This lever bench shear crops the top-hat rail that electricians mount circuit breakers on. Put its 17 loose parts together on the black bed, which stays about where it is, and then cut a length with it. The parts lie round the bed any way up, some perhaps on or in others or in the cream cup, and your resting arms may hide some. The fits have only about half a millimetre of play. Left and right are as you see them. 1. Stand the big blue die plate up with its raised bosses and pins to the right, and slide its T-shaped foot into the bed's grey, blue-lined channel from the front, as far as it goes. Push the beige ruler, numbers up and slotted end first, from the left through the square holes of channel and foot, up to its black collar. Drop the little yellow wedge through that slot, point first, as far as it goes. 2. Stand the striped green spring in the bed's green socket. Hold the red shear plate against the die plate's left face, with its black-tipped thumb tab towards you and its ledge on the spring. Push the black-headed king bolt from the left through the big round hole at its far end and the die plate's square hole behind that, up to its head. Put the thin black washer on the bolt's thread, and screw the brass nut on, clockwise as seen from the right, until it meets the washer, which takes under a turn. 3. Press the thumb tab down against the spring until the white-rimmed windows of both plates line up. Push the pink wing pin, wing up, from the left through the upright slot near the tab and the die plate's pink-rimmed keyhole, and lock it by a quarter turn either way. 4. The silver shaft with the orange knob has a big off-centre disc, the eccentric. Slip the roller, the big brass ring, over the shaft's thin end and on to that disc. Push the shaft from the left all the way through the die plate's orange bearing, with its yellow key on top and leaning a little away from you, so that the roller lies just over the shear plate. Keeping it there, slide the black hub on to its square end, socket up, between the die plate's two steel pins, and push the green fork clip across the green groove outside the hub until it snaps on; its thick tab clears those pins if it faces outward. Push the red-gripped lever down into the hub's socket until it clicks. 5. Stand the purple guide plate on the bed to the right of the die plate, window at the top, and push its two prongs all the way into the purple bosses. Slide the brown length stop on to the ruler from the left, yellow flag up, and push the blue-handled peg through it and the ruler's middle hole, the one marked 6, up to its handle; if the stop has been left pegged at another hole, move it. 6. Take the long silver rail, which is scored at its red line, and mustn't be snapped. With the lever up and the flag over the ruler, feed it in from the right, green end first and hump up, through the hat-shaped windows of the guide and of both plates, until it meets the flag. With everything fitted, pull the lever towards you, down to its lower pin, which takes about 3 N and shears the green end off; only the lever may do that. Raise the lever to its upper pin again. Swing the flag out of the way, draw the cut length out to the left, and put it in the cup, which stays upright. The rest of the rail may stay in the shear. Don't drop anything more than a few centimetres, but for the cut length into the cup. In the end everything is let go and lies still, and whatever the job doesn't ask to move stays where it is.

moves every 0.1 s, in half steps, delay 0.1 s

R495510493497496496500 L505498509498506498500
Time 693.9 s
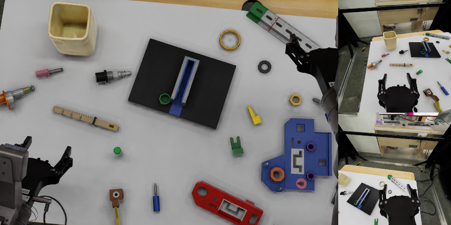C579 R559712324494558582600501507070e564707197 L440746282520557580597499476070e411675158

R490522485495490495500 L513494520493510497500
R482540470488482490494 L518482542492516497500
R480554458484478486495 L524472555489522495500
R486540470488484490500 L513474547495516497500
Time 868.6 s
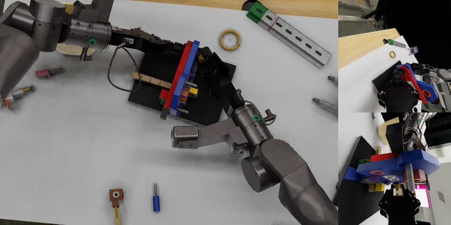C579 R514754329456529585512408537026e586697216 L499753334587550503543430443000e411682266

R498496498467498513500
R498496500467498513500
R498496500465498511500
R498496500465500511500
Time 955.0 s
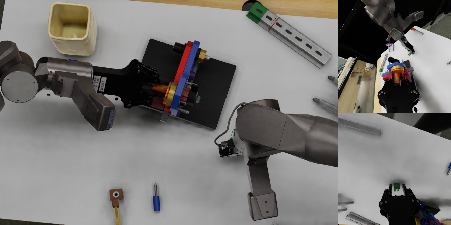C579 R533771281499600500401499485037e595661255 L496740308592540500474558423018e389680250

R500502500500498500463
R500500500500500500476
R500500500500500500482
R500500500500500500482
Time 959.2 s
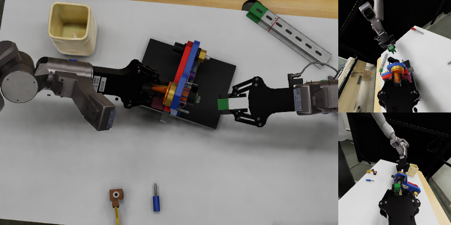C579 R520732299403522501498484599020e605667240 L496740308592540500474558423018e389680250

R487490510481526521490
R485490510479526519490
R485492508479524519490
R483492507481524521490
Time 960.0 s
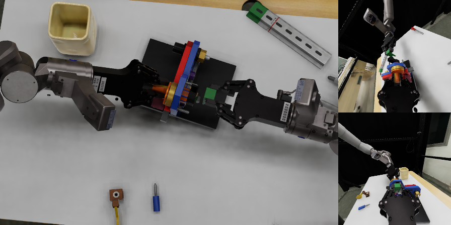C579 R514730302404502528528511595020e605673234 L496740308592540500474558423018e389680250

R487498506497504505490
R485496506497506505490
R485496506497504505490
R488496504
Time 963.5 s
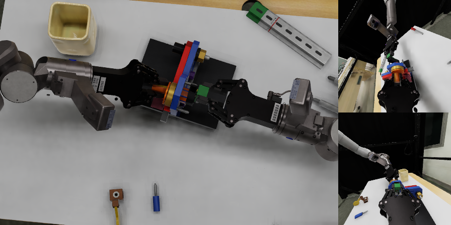C579 R511732304405495530529516594020e600679235 L496740308592540499474558423018e389680250

hold
hold
hold
hold
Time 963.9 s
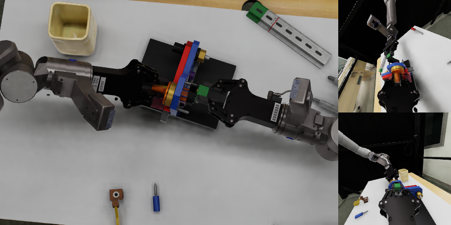C579 R511732304405495530529516594020e600678235 L496740308592540499474558423018e389680250

R499498496502500500490 L502500500
R499496494
R499496496
hold
hold
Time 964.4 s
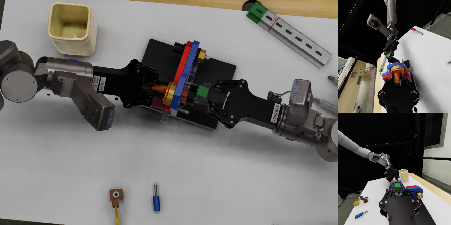C579 R511731303405495530529516594020e600678235 L496740308592540499474558423018e389680250

hold
R500504498 L502500500
R497506496
R497508496
R497510496
R497512496
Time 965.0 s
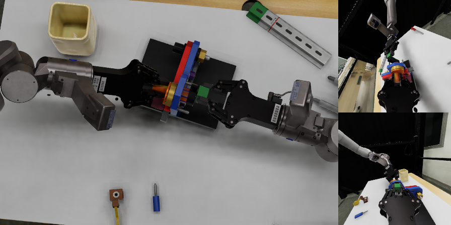C579 R511732303405495530529515594020e600679235 L496740308592540499474558423018e389680250

R497512496
R497512496
R500500500500500500490
hold
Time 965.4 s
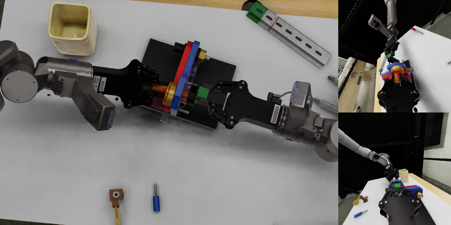C579 R511732303405494530529514595020e600679235 L496740308592540499474558423018e389680250

hold
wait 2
R500504498
R500508498
R500510498
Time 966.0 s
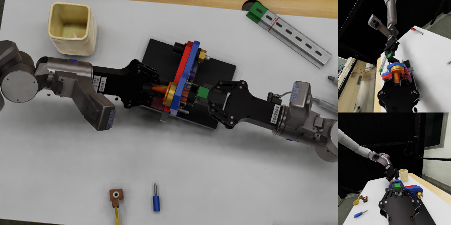C579 R511732303405494530529514595020e599679235 L496740308592540499474558423018e389680250

R498512498
R498514498
R500500500500500500490
hold
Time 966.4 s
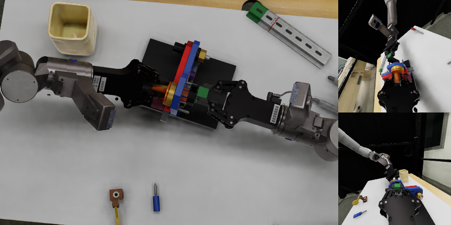C579 R511732303405494530529513595019e599680235 L496740308592540499474558423018e389680250

hold
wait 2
R500500500
R500496500
R500496500501500504490
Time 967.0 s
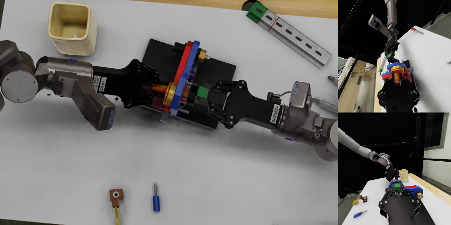C579 R511732303405494530529514595019e599680235 L496740308592540499474558423018e389680250

R498494500503502508490
R498498502503502506490
hold
R498496500
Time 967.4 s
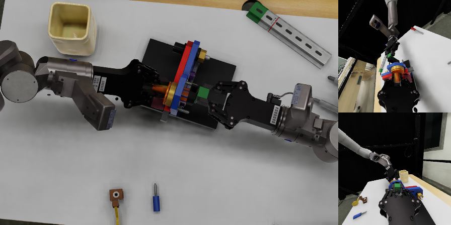C579 R511732303405491530529513595019e598680235 L496740308592540499474558423018e389680250

R498496500
R498496500
R498496500
R498496500
R498496500
R498496502
R498496502
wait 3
R496500501499498494490
R496502501496498486490
R498500500497498490490
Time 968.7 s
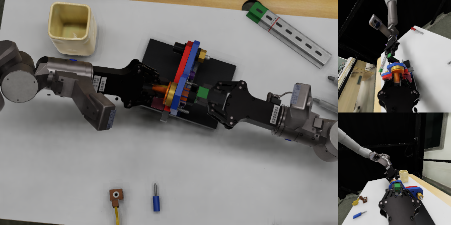C579 R510732303405496530529513595019e599680235 L496740308592540500474558423018e389680250

hold
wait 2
R500502498
R500506498
R500508498
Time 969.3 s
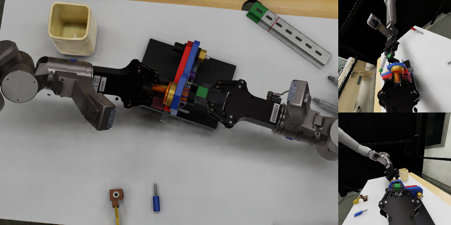C579 R510732303404497529529513595020e600678235 L496740308592540500474558423018e389680250

R498510498
R498512498
R498514498
R497516496
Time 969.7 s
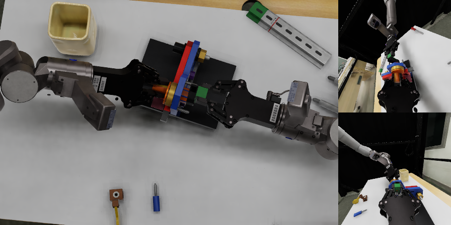C579 R510732303404495529528512595019e600679235 L496740308592540500474558423018e389680250

R500500500500500500490
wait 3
R502502500
R504502501
R504502501
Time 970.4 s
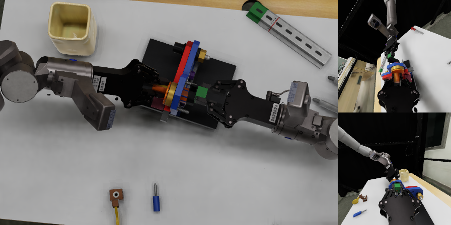C579 R510732303404495529528512595019e599679235 L496740308592540500474558423018e389680250

R504502501
R504502501
R504502501
hold
R502504502
R502508500
R502510500
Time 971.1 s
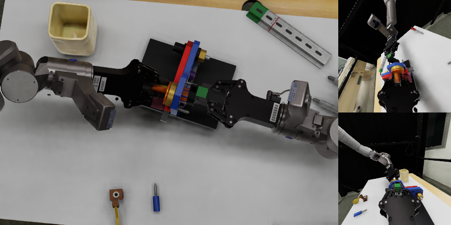C579 R510732303404495528528512595019e599679236 L496740308592540500474558423018e389680250

R502512500
R502514500
R502518500
R500516500
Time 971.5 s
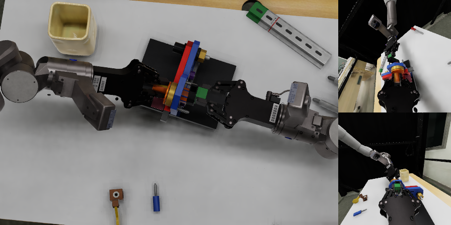C579 R510733303404495528527512595019e598680236 L496740308592540500474558423018e389680250

R502514500
R502516500
R500516500
R500514500
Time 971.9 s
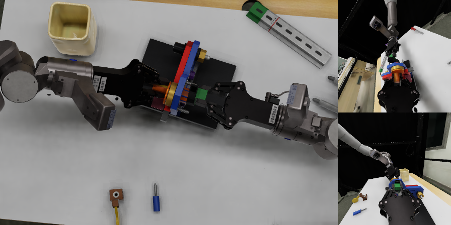C579 R510735303404494528527511595019e597681236 L496740308592540500474558423018e389680250

R500500500500500500490
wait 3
R500502500500500500514 L500500500500500500514
R500502500500500500511 L500500500500500500511
R500502500500500500509 L498500500500500500509
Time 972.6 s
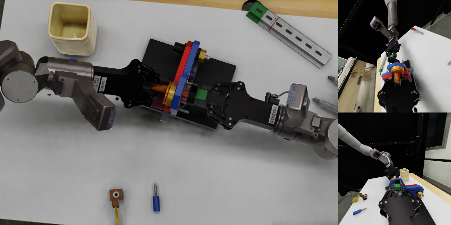C579 R510735303404494528527511595028e597681236 L496739309592540500475559423026e389680251

L497504496
L497504496
L497504496
L497504496
R510500497 L489500495
R519502493 L479496495
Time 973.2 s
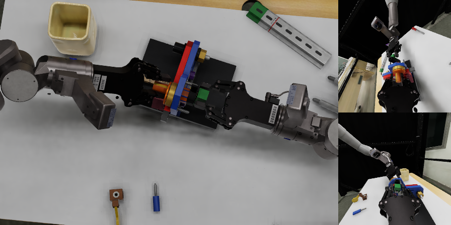C579 R510735303404494528527512596029e598681235 L496739309592539500475559423027e388679250

R535504491 L465492497
R543504488 L452492503
R550508483498498484500 L450490505490488503500
R553510476498494470500 L454492507480478503500
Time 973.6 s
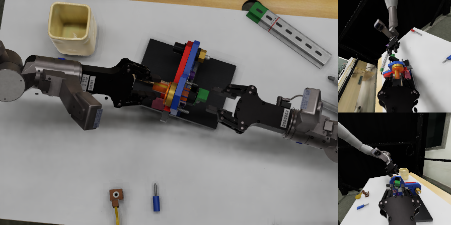C579 R518736300404499527527511596029e602678233 L490736309592539501477557421028e385677248

R558504467500494470500e556446466 L460496502478476503500
R559504459500494472500e550450456 L460498502480478503500
R548506465499496478500 L466498501484482502500
R545506463499498480500 L466500505486484504500
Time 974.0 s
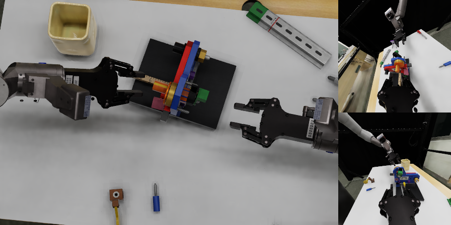C579 R529738292404518522524507597029e611668226 L483734309591540510490544411028e379672243

R550508456499496478500 L464498505484482502500
R555510450497496478500 L462498505484482502500
R554510452499496478500 L460500506484482502500
R553512448499496478500 L459500508484480502500
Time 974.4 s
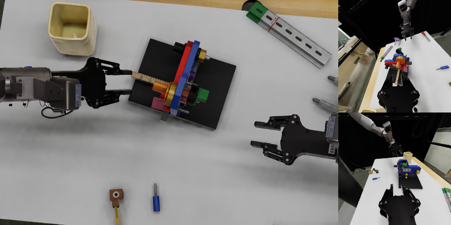C579 R539740283408534519522504598029e617660219 L478733310589542516502533406028e375669240

R551512450497496480500 L458500506482482505500
R549514449497496480500 L460500506482482503500
R549514449499496480500 L459498508484482502500
R549514449499496480500 L458500506484482502500
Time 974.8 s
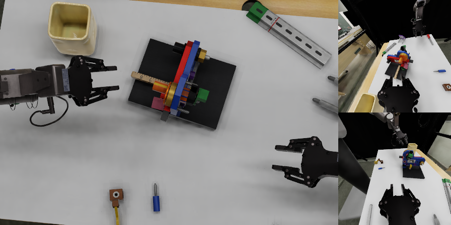C579 R549743272413547515519503598029e620652212 L471732311587545523515521403028e372664237

R549516447499496480500 L458498506484482502500
R549516447499496480500 L458500506484482504500
R549516445497496480500 L459500508484482504500
R547518445497496478500 L461500508484480502500e489484479
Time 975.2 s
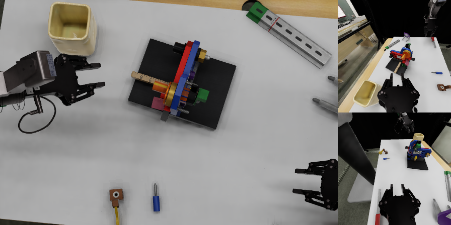C579 R559747262420559512515501599029e622645205 L464731312583548528527510404028e369660234

R546522443497496476500 L459500508482480503500e489484479
R543520445497496476500 L460500506482482503500
R540524444498496474500 L459500508482480503500
R537526446498494472500 L457500508482478503500
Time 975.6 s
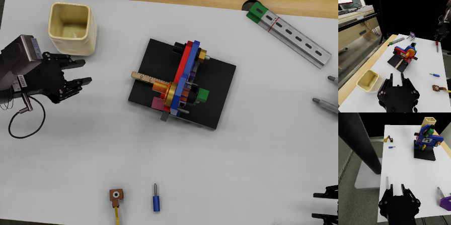C579 R568752251432573509512499599029e623639199 L458731314578552534541497409028e367657231

R526520456497496480500 L466500505486484502500
R516522469499496478500 L466500505484482502500
R514528470498494472500 L463500507480478503500
R503518477497494482500 L469498507486484502500
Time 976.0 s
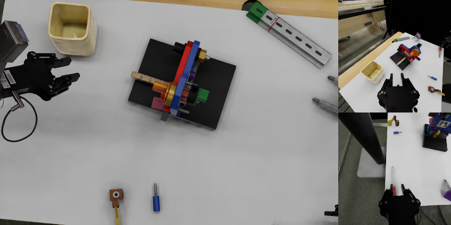C579 R573757244447585505508499600029e622636196 L451731315573557537554486417028e366653229

R496516486499496490500 L477498505488486502500
R493520493499498492500 L477500505488486502500
R487520494499498494500 L479500505490488501500
R489518495499498494500 L480500505490490503500
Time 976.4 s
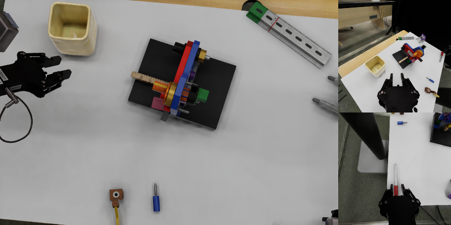C579 R572761242453588503506500600029e623637197 L448731316569560539561479424028e365651228

R492512497 L486500502492492503500
R494504499 L484496504490488501500
L480498505484482502500
L481498507486482502500
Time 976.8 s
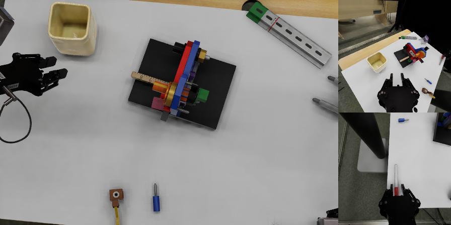C579 R571762242454589503506500600029e623638198 L446731316565565540569473432028e365650228

L485496506484480500500
L484498504478476501500
L488496504488486502500
L495496505
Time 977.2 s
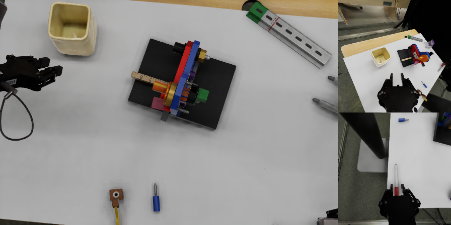C579 R571762242454589503506500600029e623638198 L444731316560569540577465446028e365649228

L494500503
L492500503
L494500503
L494500503
L494500503
L494500503
L494500503
L494500503
L496500503
L498498500
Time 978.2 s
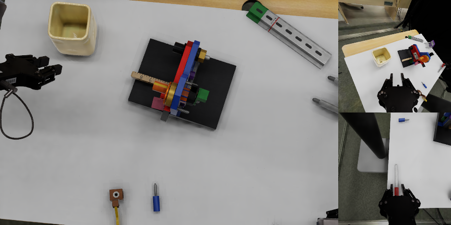C579 R571762242454589503506500600029e623638198 L444731317559570540577466446028e365649228

L498500500
hold
R494512499504500497500
R490522499505500495500
R483522494504500497500
R490512497
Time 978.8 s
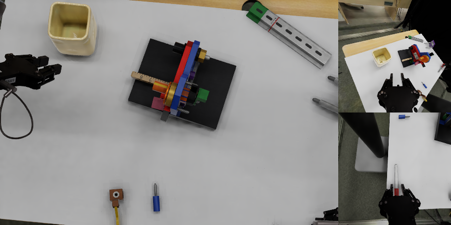C579 R570766242457590506506496600029e623639199 L444731317559570540577466446028e365649228

R492510497
R494512501
R494514501
R494514501
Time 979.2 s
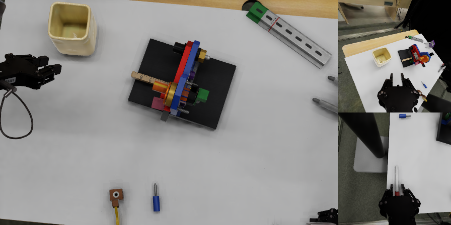C579 R568768242457590506506496600029e623641200 L444731317559570540577466446028e365649228

R494514501
R496512501
R498506500500500500471
R500502500500500500471
